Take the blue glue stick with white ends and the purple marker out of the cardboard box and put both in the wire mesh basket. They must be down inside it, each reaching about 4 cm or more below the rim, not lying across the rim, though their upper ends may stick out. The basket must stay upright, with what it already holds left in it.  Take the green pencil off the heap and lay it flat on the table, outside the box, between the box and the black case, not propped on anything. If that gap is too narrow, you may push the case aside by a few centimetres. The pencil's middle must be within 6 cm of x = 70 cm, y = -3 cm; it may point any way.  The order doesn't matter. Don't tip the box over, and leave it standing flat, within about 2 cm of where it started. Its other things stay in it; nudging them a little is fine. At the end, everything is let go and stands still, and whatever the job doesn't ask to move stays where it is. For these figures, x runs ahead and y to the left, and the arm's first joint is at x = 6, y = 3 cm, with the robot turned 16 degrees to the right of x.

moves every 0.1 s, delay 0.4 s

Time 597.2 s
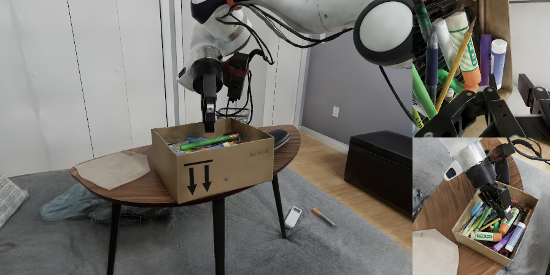C519 R498547400503559420508420441033e581502378

R512516485
R514516483
R516513484
R516512485503499502500
R515509489503499502500
R515509491504499501500
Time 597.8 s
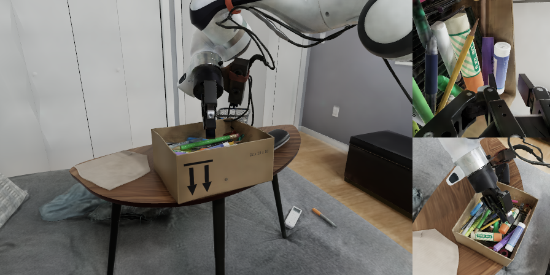C519 R498550398503558418507418442033e582499377

R514509493504499501500
R513510494504499501500
R512509496504499502500
R512509497504499502500
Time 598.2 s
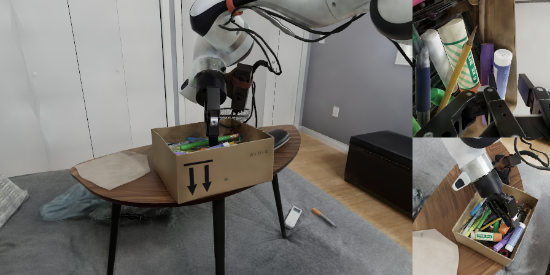C519 R500553393503557418507418443033e584493374

R512509497504499502500
R511508498504499502500
R510507498504499502500
R509506500504499502500
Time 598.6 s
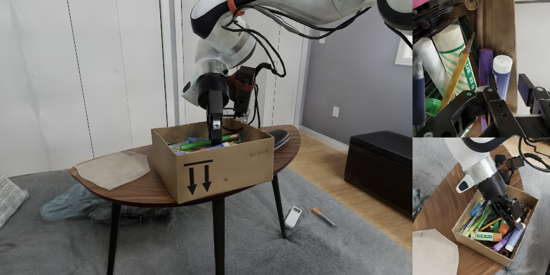C519 R501554391503557418506418444033e585489373

R509505501505499502500
R508504502505499502500
R508504502505499502500
R508504503504499502467
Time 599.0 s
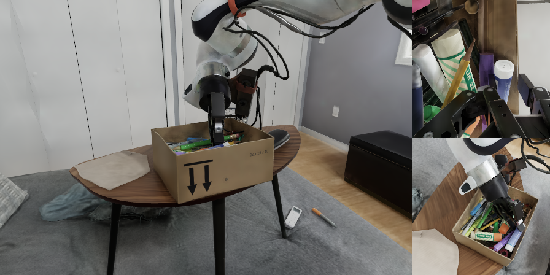C519 R502555390503556417506417444033e586488372

R508504502504499501467
R506504500503499500470
R504504499502499499480
R503504498501499499480
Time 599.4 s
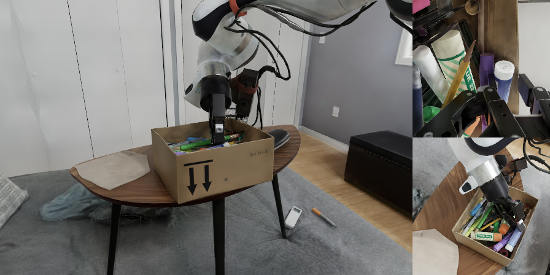C519 R503555390502557418507418443031e586486371

R502504499500499499480
R502504499
R502504499
R502504499
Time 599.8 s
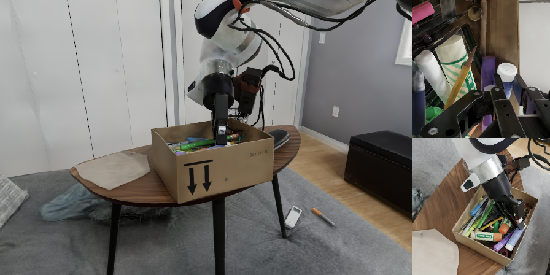C519 R504555390501560420508420440019e587484370

R502504499
R502504499
R502504499
R502504499
R502504499
R502504499
R502504499
R502504499
R502504499
R501481502
R501459506500498499490
R502449519507495499490
R502444532513492500490
R502454541519491500490
R501466543521490500490
R501477543521489500490
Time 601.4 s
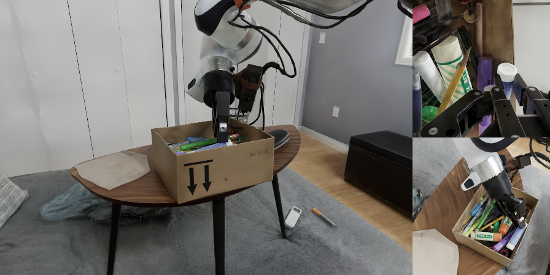C519 R505552391503561421509421439019e587483369

R501484544521488500490
R500487545521488501490
R500489545520488501490
R500489545520488502490
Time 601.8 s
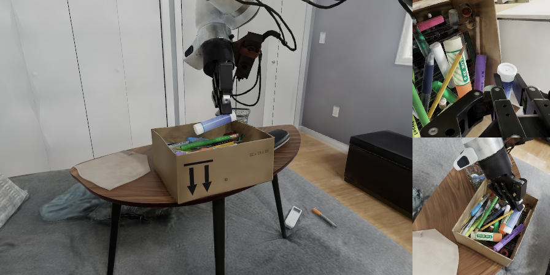C519 R507540401510576435516435426019e587483368

R498490546521488502490
R498490547522488503490
R499488545522488503490
R500486541521489503490
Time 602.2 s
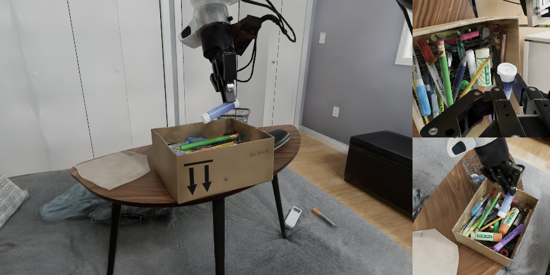C519 R510536413518588456527453416019e584483366

R502487534518491503490
R503490526515493502490
R503494516509496502490
R502496512507497502490
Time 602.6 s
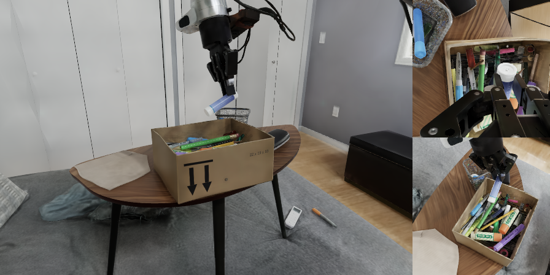C519 R511534427521596480539474412019e584482363

R501497511506497502490
R500497511507497502490
R499497510506498502490
R498496509506498502490
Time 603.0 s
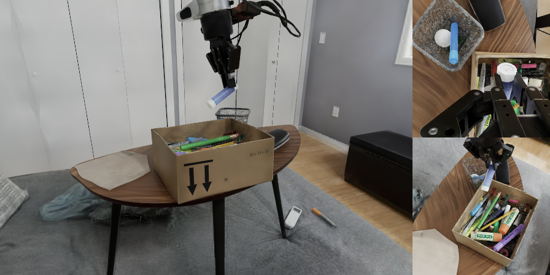C519 R512531436521598497547488412019e586477360

R498496508505498502490
R498496509505499502490
R497497507504499502490
R497498504503500502490
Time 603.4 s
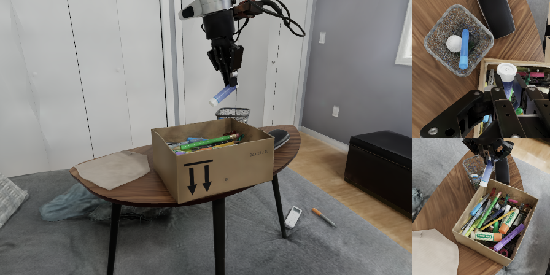C519 R513530439520598505550494414019e588474358

R496499502
R495499500
R495498500
R494498501
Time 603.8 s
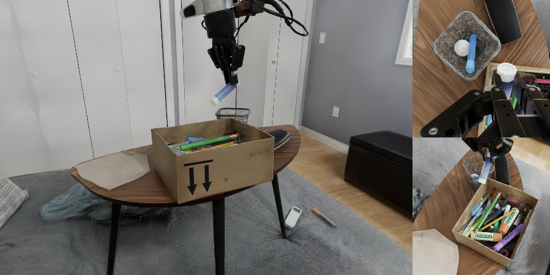C519 R514529442520597510553498415019e589472356

R495499501
R496499500
R496500500
R497500499
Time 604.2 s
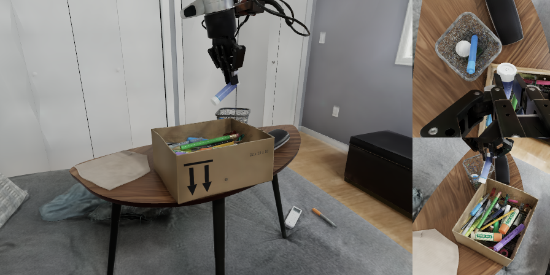C519 R514529442520597511554499416019e590472356

R497500499
R497500499
R497500499
R497500499
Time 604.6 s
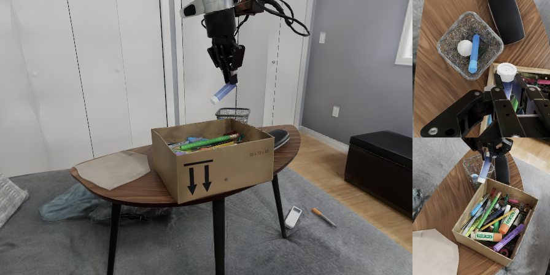C519 R513529442519597512554500416019e590472356

R497500499
R498500499
hold
hold
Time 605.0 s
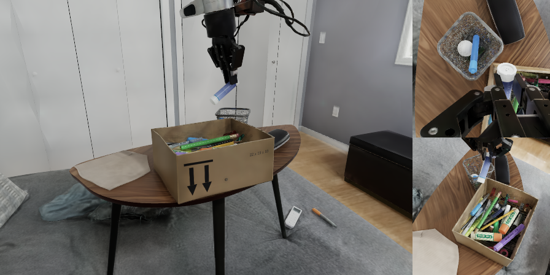C519 R513529442519597512552500415019e590472356

hold
hold
hold
hold
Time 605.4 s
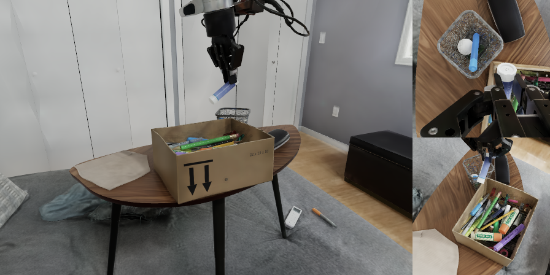C519 R513529442518598512552500415019e590472356

R503501509502494497490
R505501516505487493490
R508501523507480490490
R509501528510476489490
R509501529511474488490
R510501528511474487490
R511502525511474487490
R512501522511473487490
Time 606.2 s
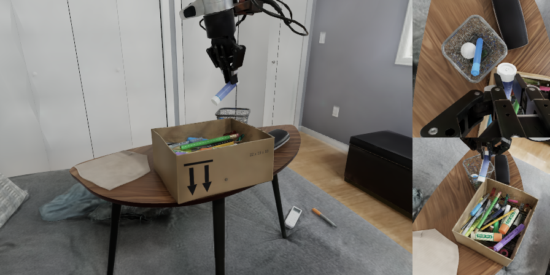C519 R514529445521596516560500420019e589472356

R512500519511473486490
R514498515510473486490
R513496512510473486490
R513496509510473486490
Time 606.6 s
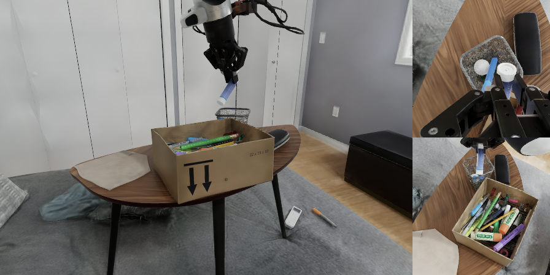C519 R515530454525592531577500436019e589472356

R512497506511473486490
R512499504510473486490
R512508500509475487490
R512516497508477488490
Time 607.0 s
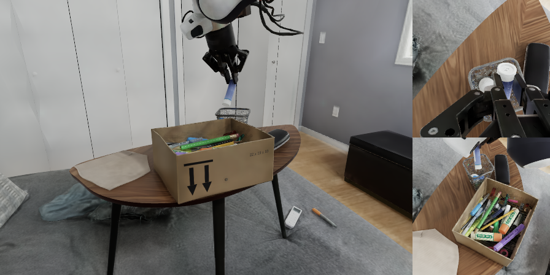C519 R516531461526585545589497455019e591470355

R513529493506483491490
R513538491504488493490
R513529491502492495490
R513527492502495497490
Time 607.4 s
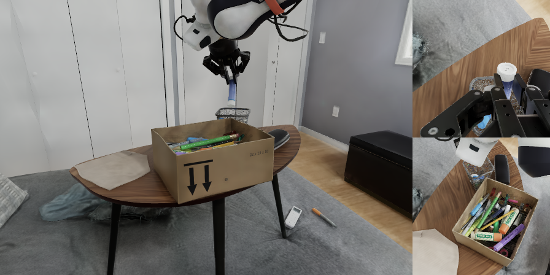C519 R516532465523578558596490475019e594467352

R511523493502497498490
R510523494503498499490
R509521495503498499490
R508516497503497499490
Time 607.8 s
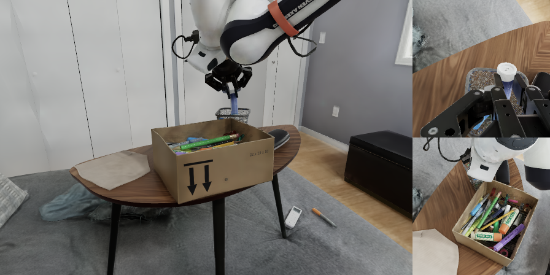C519 R516542463521576562598485485019e595466351

R507514498502497498490
R507512499502497498490
R506511499503498499490
R506511499503498499490
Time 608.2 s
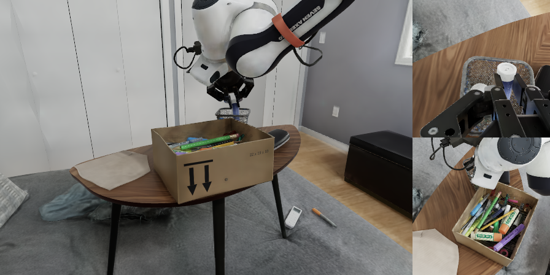C519 R517549461521575562598485485019e595466351

R506511499503498499490
R505511499502497498490
R505509500502497498490
R505506500502497499490
